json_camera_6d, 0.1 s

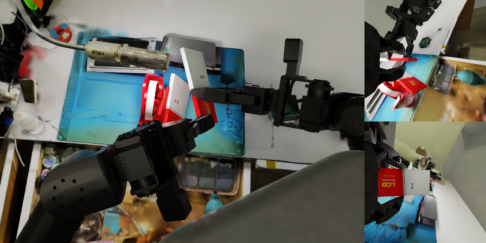R 36 -69 813, -88 -17 44, 46 -9 88, 87. L 34 -2 775, 41 -24 88, -86 20 46, 36. Camera 880, 0 -25 -97
{"right": {"position": [0.036, -0.069, 0.813], "rotation": [0.110, -0.982, -0.156, 0.462, -0.089, 0.882], "gripper": 0.087}, "left": {"position": [0.034, -0.002, 0.775], "rotation": [0.290, 0.948, 0.127, -0.863, 0.202, 0.464], "gripper": 0.036}}

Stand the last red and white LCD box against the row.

{"right": {"position": [0.034, -0.069, 0.812], "rotation": [0.112, -0.981, -0.156, 0.460, -0.088, 0.883], "gripper": 0.074}, "left": {"position": [0.037, -0.003, 0.775], "rotation": [0.284, 0.950, 0.127, -0.862, 0.195, 0.468], "gripper": 0.000}}
